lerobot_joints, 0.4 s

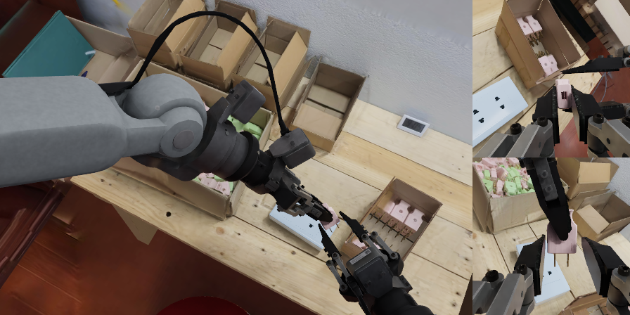R joints 18 48 -102 88 63 23 11, 566 -33 162, 59 69 -42, 80 -52 28, 36. L joints -14 -56 76 -71 -104 28 21, 571 -17 167, 13 -73 -66, -58 -60 55, 12. Camera 318 3 837, 38 19 -91, 45 -89 0
{"right_j1.pos": 18.2, "right_j2.pos": 48.2, "right_j3.pos": -102.0, "right_j4.pos": 88.5, "right_j5.pos": 62.9, "right_j6.pos": 23.3, "right_j7.pos": 10.8, "right_grip.pos": 36, "left_j1.pos": -13.8, "left_j2.pos": -56.2, "left_j3.pos": 75.9, "left_j4.pos": -70.8, "left_j5.pos": -104.4, "left_j6.pos": 28.1, "left_j7.pos": 21.0, "left_grip.pos": 12}

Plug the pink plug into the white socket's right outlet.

{"right_j1.pos": 18.2, "right_j2.pos": 45.3, "right_j3.pos": -102.7, "right_j4.pos": 91.5, "right_j5.pos": 62.1, "right_j6.pos": 24.0, "right_j7.pos": 13.1, "right_grip.pos": 37, "left_j1.pos": -14.0, "left_j2.pos": -56.2, "left_j3.pos": 75.7, "left_j4.pos": -71.5, "left_j5.pos": -105.4, "left_j6.pos": 28.6, "left_j7.pos": 18.7, "left_grip.pos": 0}
